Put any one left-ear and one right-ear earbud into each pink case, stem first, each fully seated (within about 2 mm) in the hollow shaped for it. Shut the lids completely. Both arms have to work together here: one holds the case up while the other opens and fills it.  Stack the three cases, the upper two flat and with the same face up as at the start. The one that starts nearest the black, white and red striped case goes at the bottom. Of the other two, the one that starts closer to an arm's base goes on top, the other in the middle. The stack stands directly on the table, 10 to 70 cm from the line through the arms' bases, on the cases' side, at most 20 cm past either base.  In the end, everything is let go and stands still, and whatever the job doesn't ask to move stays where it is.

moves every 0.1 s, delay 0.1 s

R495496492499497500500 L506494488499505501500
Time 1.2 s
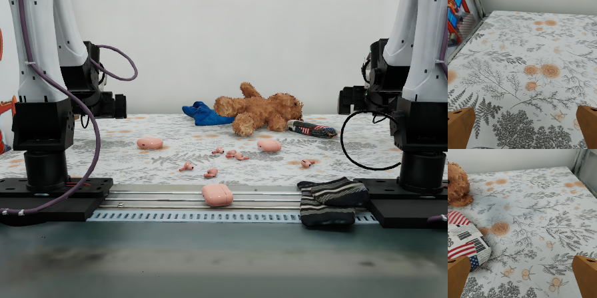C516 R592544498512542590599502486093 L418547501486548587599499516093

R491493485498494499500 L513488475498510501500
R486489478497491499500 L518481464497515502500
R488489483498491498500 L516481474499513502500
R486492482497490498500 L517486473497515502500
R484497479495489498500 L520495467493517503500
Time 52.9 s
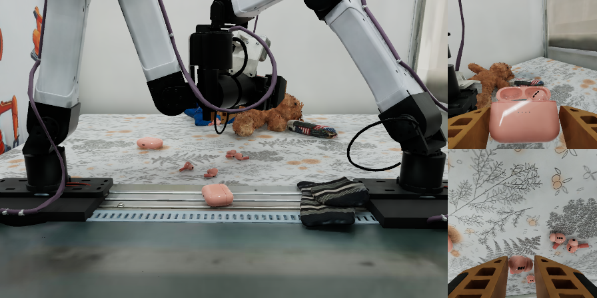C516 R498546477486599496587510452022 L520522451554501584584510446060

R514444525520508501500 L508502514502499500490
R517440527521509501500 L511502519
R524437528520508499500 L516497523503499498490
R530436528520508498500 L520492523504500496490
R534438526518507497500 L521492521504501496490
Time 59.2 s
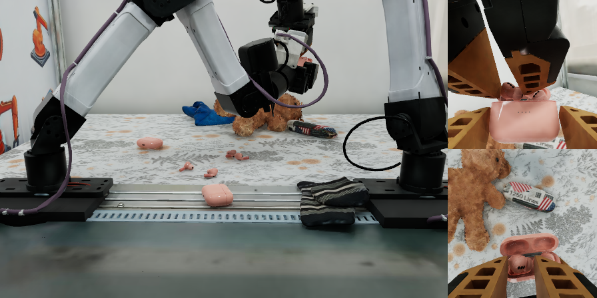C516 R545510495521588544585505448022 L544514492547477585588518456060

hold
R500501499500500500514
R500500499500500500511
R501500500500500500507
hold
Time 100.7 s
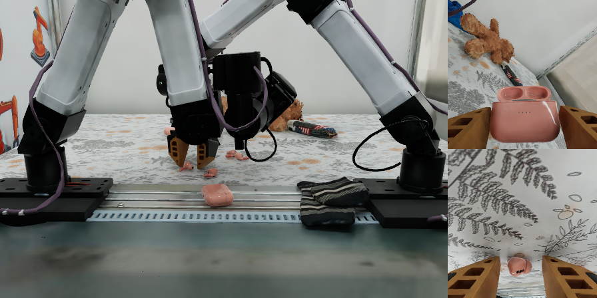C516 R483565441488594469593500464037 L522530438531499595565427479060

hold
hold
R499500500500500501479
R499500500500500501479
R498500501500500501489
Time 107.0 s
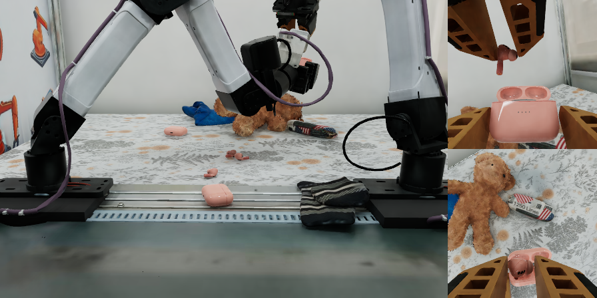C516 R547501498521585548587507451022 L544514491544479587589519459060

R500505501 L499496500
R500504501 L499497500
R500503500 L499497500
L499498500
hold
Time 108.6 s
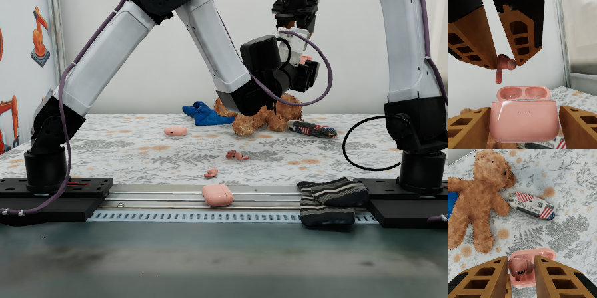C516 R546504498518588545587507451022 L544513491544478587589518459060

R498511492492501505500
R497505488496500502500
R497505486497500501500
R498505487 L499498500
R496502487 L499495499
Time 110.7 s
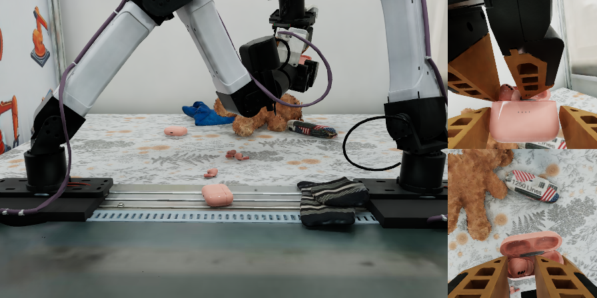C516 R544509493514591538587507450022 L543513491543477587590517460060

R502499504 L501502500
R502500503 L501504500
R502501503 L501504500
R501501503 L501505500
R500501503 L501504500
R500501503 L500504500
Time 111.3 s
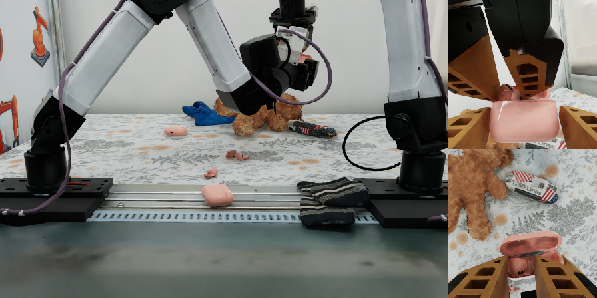C516 R544509493515591538586506450022 L544513491544478587590518460060

R500500503 L500503500
R500500502 L500503500
R499499502 L500502500
R500499502 L500502500
R500499502501500500514 L500502500
R500499501501500500511 L500502500
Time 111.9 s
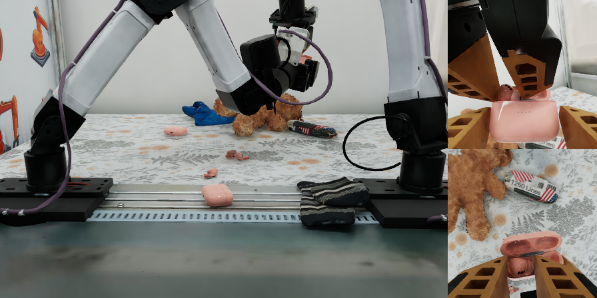C516 R544509493515591537586506450026 L544513491544478587590518459060

R500500501501500500506 L499502500
L499502501
L499502501
L499502501
L499502500
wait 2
L499502501
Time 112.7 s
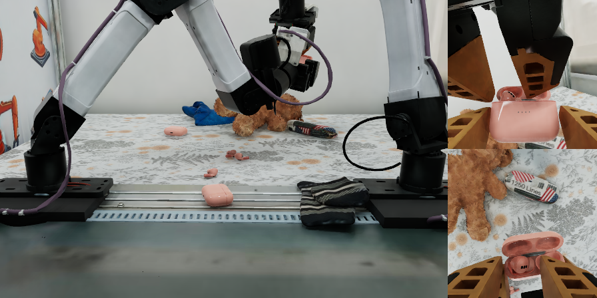C516 R544509493515591538586507450033 L544513491544478587589518459060

L499502501
hold
hold
hold
hold
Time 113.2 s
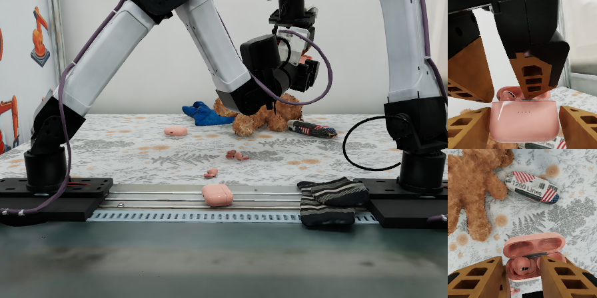C516 R544510494515591538586507450033 L544513491544478587589518459060

hold
R501498500
R501498500
R501498500
hold
R502494500
R505490502
R508478503
R511466505
R510469502500500506500 L485504497498500500490
R508483495497498510500 L471508494496500500490
R504499491494497509500 L471505494497500500490
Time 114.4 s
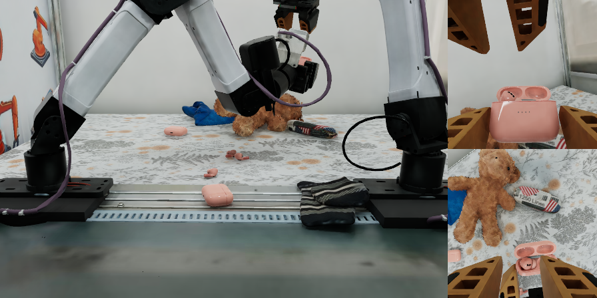C516 R547499497511589543584514448033 L541519490545483588588522459060

R500505489497494514500 L469489495497500495490
R497508488501492518500 L467477494498501490490
R493513489503491523500 L459474491498502490490
R486512497507490526500 L456474492498503490490
R481507504507491523500 L468475494499503490490
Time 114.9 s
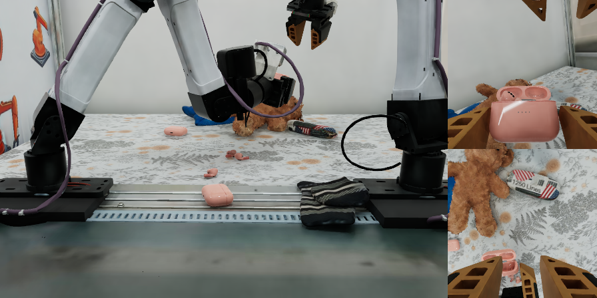C516 R550507490496592539582525449033 L526523487544491589589521459060

R474510503505491520500 L471469495500505490490
R469513501502492519500 L471465495501506491490
R470517495500493517500 L468464494501507492490
R468518492496495515500 L467458497501507492490
R465517490495498514500 L471460497501509494490
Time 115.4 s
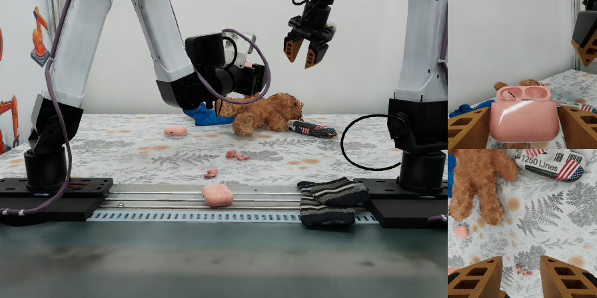C516 R545518488481591536579536451033 L511513487544488589590514458060

R463518489493499513500 L474465497501510496490
R460524485489500511500 L476468497500510497490
R460528483486502510500 L478470497500511499490
R462531484485503508500 L481472496499511499490
R462536481482504506500 L481472496500511499490
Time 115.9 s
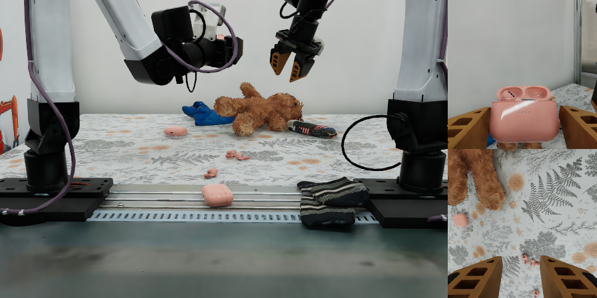C516 R534527482474593525575536445033 L497497489547481586588511454060

R462535480481505505500 L482475496499511500490
R464532480482505505500 L484480496498511501490
R463531478481506504500 L485481495498510501490
R463529478481508504500 L485482494498510500490
R465526480482507504500 L488485494498510500490
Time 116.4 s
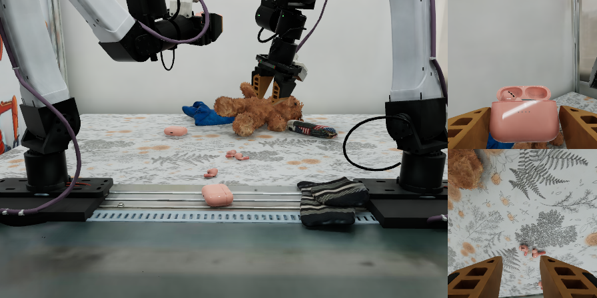C516 R524539476476597509572524435033 L488488491552479583586510449060

R464525480482508504500 L494490494498509500490
R464521482482508504500 L502495493498508500490
R464519482483508504500 L505497493498507500490
R472513485486506504500 L504496494499505500490
R477511486488505504500 L503493494499504499490
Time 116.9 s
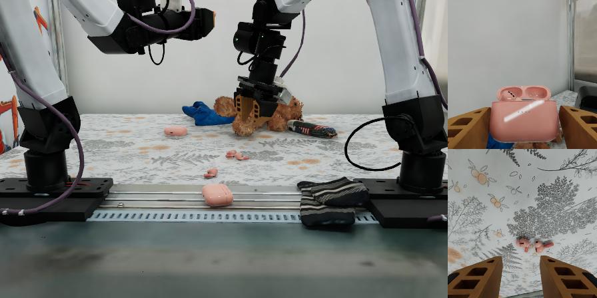C516 R514549470476597494565512425033 L486487491556482581583510445060

R479509489489505504500 L502492494500503498490
R478510489489504504500 L501491495501503498490
R478511489489503504500 L500492497
R480509489490502504500 L500495499
R481507491491502504500 L500497500
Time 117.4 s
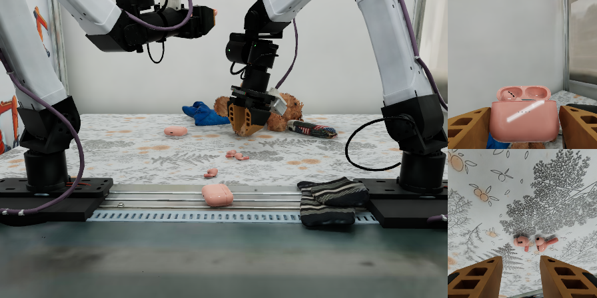C516 R511553468476596489562507422033 L487486489558481579581509442060

R482506491491502504500 L499497501
R482506491491502504500 L499497501
R482507490491502504500 L499497501
R484505491492501504500 L499497501
R486503492493500503500 L500497501
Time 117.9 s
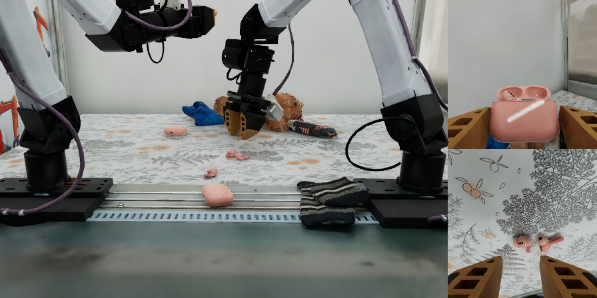C516 R509555467475596486560504420033 L486486489558481579581509442060

R487501493494500503500 L500497501
R488501493494500503500 L500497500
R489501492494500503500 L500498500
R490502492494500503500
R492501492495499502500
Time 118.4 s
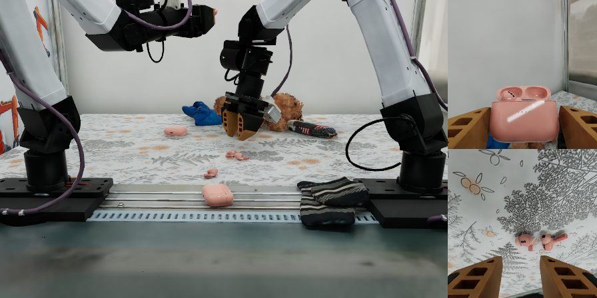C516 R507556466473595484559503420033 L486485489558481579581509442060

R495501494496500501500
R498499496
R501500497
R503500497
R503501497
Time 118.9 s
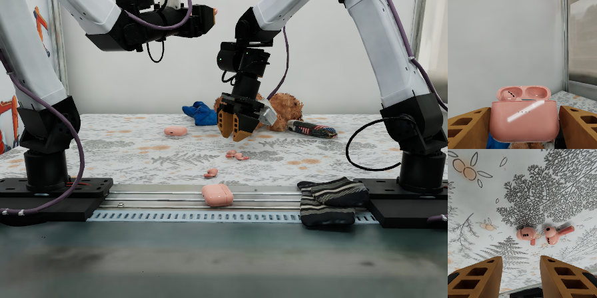C516 R505556465471594481559502420033 L486485489558481579581509442060

R503501498
R502501499
hold
hold
hold
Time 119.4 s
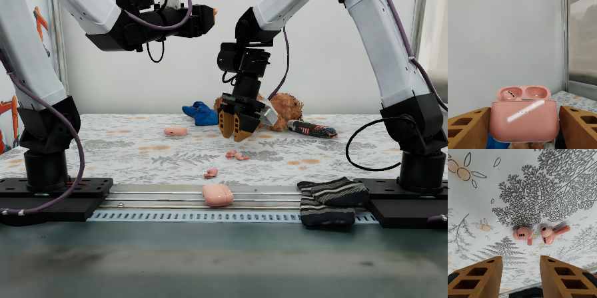C516 R505556465472594481559501420033 L486485489558481579581509442060

hold
R500507501
R500512502
R500516503
R499517504
R498515504
R499513504
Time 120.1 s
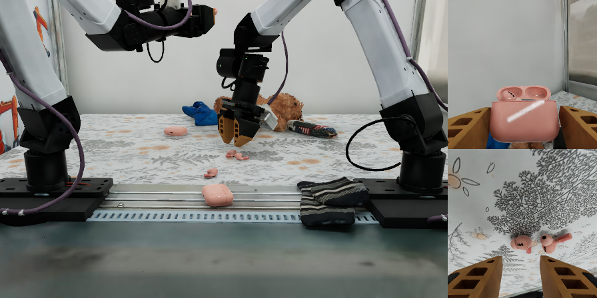C516 R505559465473594479559499420033 L486485489558481579581509442060

R500513503
R501515502
R501516501
R501515501
R501512501
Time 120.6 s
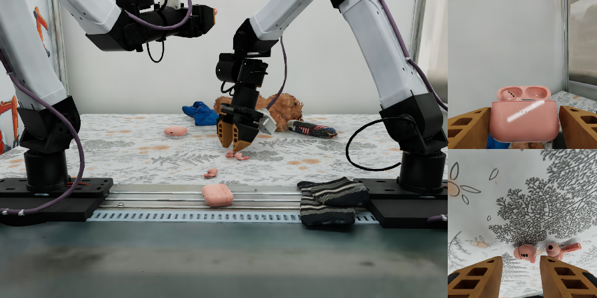C516 R505562465473594479559500420033 L486485489558481579581509442060

R501509501
R501508501
R502507501
R502507500
R502506500
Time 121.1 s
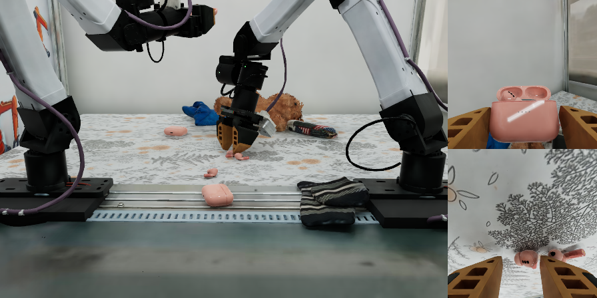C516 R505564465472594480559500420033 L486485489558481579581509442060

R501503502
R500501502
R500500502
hold
hold
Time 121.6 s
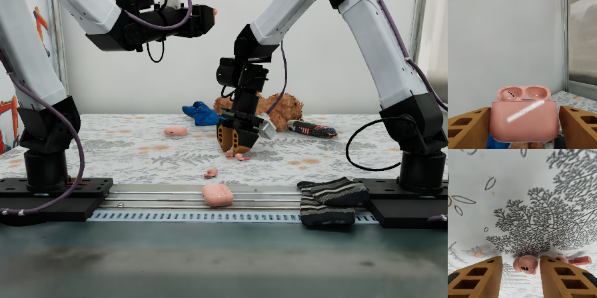C516 R505564465472594481559501420033 L486485489558481579581509442060

hold
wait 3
R501500500500500500483
R501500500500500500483
R501500500500500500491
R501500499500500500494
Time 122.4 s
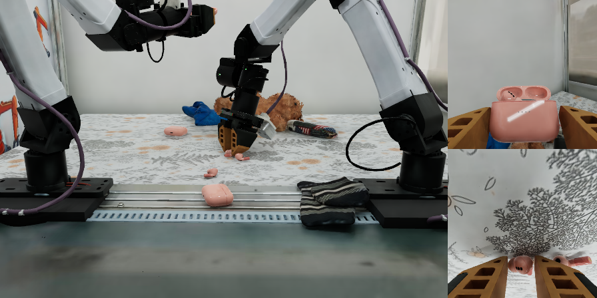C516 R505564465472594481559501420022 L486485489558481579581509442060

R501500499500500500494
R500500499500500500494
R504486502502500500504
R507471505504501500500
R509457507506501500500
R508457506505501500500
R510449512507501502500
R512446517508502503500
R515441520510502503500
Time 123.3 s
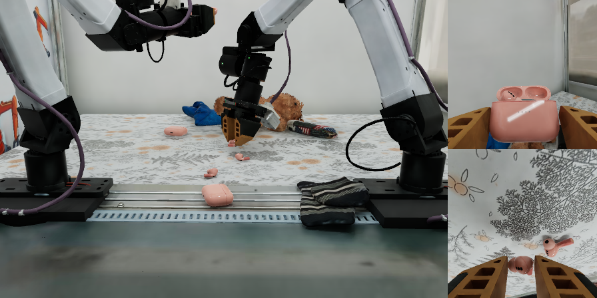C516 R508556466473595484558503419022 L486485489558481579581509442060

R511449517509501503500
R513449518510501503500
R516450519509501503500
R520446522510502503500
R522441526512502503500 L502501500
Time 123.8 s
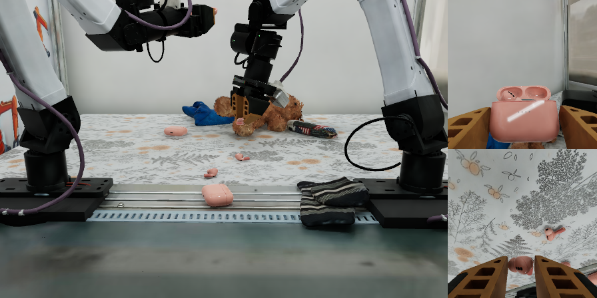C516 R514543474470595493554511416022 L486485489558481579581509442060

R522441526514501502500 L503501500
R523443526514500501500 L504502501
R518455518511500500500 L504503501
R519456519511499499500 L512512504
R521454521513498498500 L519522506
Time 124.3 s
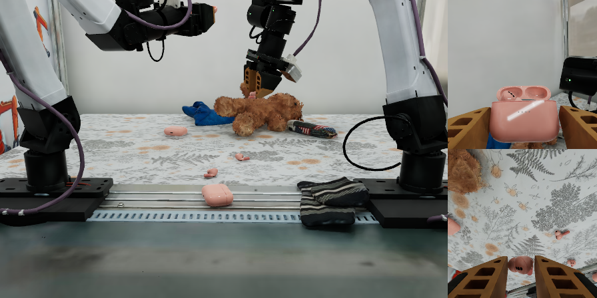C516 R520532482470595503551518416022 L487484489558479579581509443060

R524448527515498497500 L526531510497500502490
R520456521513498498500 L519527508497499502490
R521458520513496495500 L518524508
R521459520513494492500 L520523509
R523455525515494491500 L526530510
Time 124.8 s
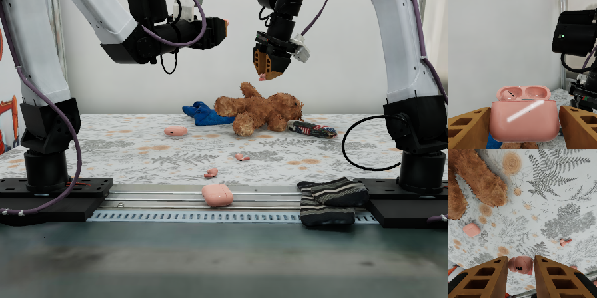C516 R527517492474595517554529421022 L496494492559481578581508441060

R524458529517492487500 L529538511
R525466528515490483500 L528536510
R519477520511491485500 L519523507
R517476517512489484500 L517521506
R516474516513488483500 L518520506
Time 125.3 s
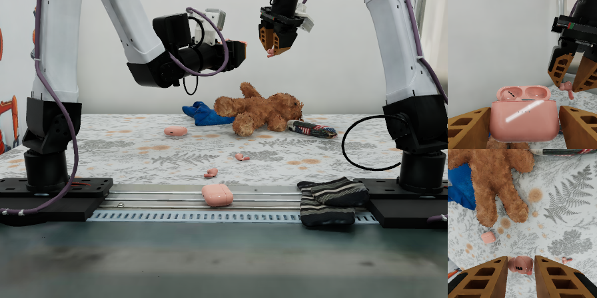C516 R533508500486594530566531432022 L505504496559481579581508441060

R514470519516486481500 L522525508500498501490
R512470520517484481500 L523531507498498503490
R511474517517483480500 L520530506498498503490
R507476516517482480500 L519527506499497503490
R499488509518483481500 L520527506499497503490
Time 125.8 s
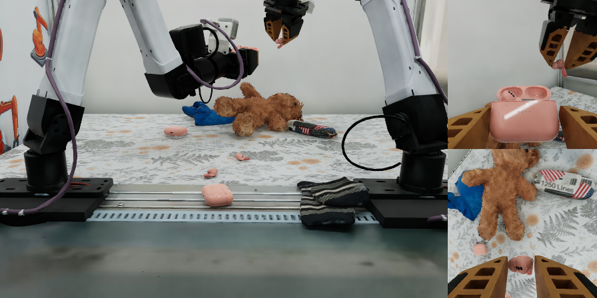C516 R537503506500591541583523449022 L514510498558479579581507442060

R493498505519484484500 L521528506499497503490
R493494503517488490500 L521521506499496503490
R493474510518493497500 L520515506499496503490
R495462516518496502500 L518510505499495503490
R495466511515497503500 L517510504498496503490
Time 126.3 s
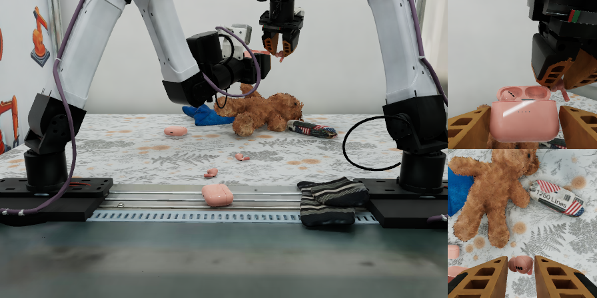C516 R537509505507588547590514459022 L519509501553476581584506446060

R494472507511497503500 L517514502497498504490
R494478504508497503500 L518516500497499505490
R494483501506497502500 L516518501497499506490
R495487500504498502500 L516520502497499506490
R495492499502498501500 L515522503497499506490
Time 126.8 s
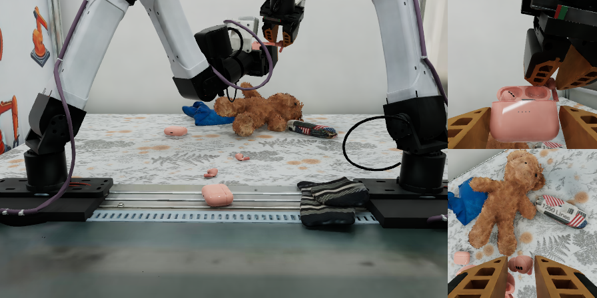C516 R537503507505584555591519462022 L523505502550473582586504449060

R497496499 L514524502496499507490
R497499499 L512524501496499507490
R498499498 L510524501496499507490
R498499499 L509523501497500507490
R499500498 L509524501497500507490
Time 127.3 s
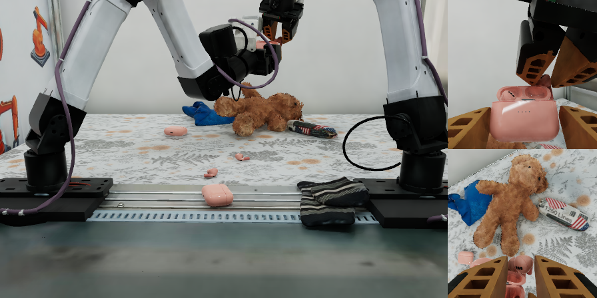C516 R536501507504583556591520464022 L524505502549473583587503450060

R499501498 L509524500496500507490
R499503498 L508525500496500507490
R500503498 L507524500496501507490
L507521500497501506490
R499500502 L506516499497501505490
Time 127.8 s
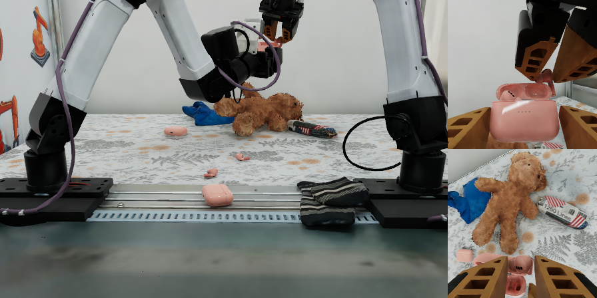C516 R535502505503584554592519465022 L526510503549477584587506451060

R500499505 L505510498498502503490
R503498506502502501500 L501501499
R504498506502503500500 L498496500
R504498506502503500500 L497495500
R504498506502503500500 L497495500
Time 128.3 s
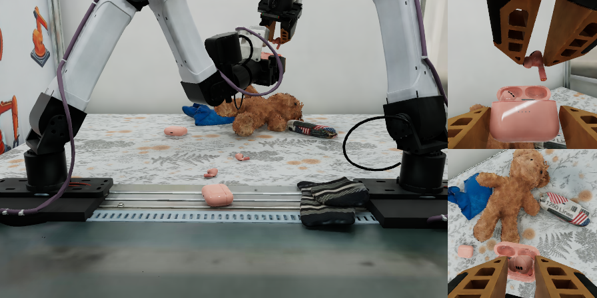C516 R534501505502584554592520465022 L527513502551480584586508449060

R503500505 L497495501
R503501504 L497496501
R502502503 L497496500
R502502503 L498496500
R502502502 L498496500
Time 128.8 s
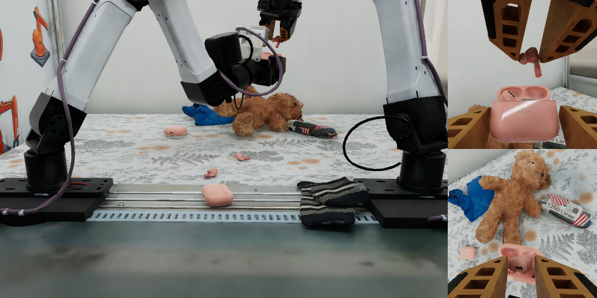C516 R535501506502583555591521465022 L527512502552480583585508449060

R501503501 L498496499
R501503501 L498496499
R501502500 L498496499
L498497499
L498498500
